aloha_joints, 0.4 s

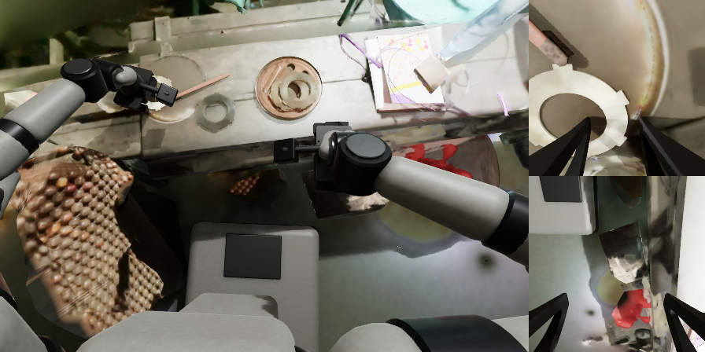R joints -54 72 -75 -141 -7 57 -57, 297 -184 137, -1 1 -100, 100 -1 -1, 89. L joints -43 43 -54 -74 -25 5 -65, 497 265 12, 0 0 -100, -96 26 0, 46. Camera 145 -76 744, 20 3 -98, 1 -100 -3
[-0.746, 0.754, -0.951, -1.290, -0.443, 0.082, -1.134, 0.51, -0.935, 1.263, -1.315, -2.463, -0.123, 1.002, -0.997, 0.99]

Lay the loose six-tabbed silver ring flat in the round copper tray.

[-0.742, 0.752, -0.952, -1.290, -0.450, 0.078, -1.126, 0.00, -0.935, 1.263, -1.315, -2.463, -0.123, 1.002, -0.997, 0.99]
